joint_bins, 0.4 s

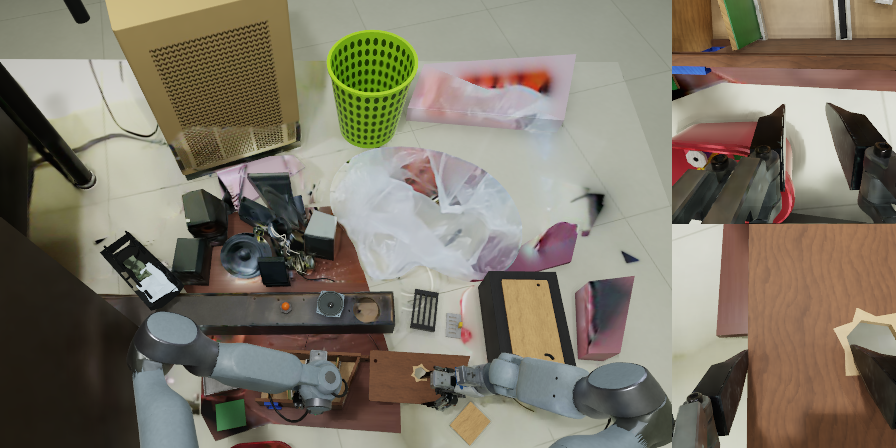R joints 21 36 -119 87 44 17 -20, 320 -232 119, 1 57 -82, 100 -2 0, 69. L joints -9 -65 91 -104 -154 -1 -68, 266 89 134, -5 16 -99, -2 -99 -16, 26. Camera 74 -16 1528, 48 3 -88, 2 -100 -2

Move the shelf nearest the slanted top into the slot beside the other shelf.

129 127 127 134 123 126 131 127 129 117 115 156 130 162 137 65
